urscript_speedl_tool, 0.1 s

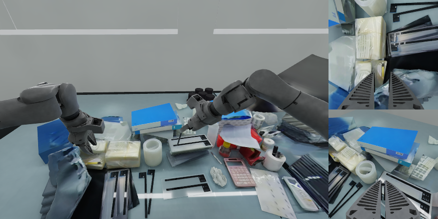R 92 431 537, -40 79 47, 78 2 63, 7. L -351 482 464, -8 96 26, 6 27 -96, 40. Base. Camera 699, 0 50 87, 100 0 0

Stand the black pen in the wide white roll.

speedl(in_tool([0.092, -0.114, 0.056, 0.13, 0.01, -0.16]), a=5) # right
rq_move(255) # right
speedl(in_tool([0.000, 0.000, 0.000, 0.00, 0.00, 0.00]), a=5) # left
rq_move(170) # left
set_base([0.000, 0.000, 0.00])
